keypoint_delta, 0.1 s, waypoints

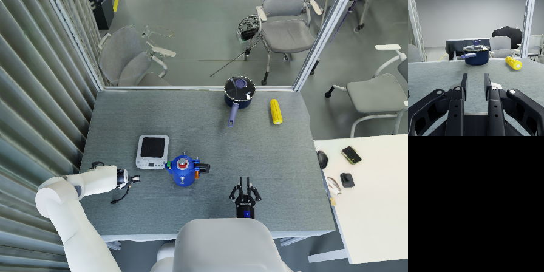R 190 1079 370, 4 -7 100, 100 4 -3, 27. L -322 1128 379, -5 96 28, -99 0 -16, 20. Camera 1211, 1 88 48, 100 -1 0

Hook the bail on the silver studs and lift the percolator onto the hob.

R500499500505502500496501501 L459456496521500505482500499
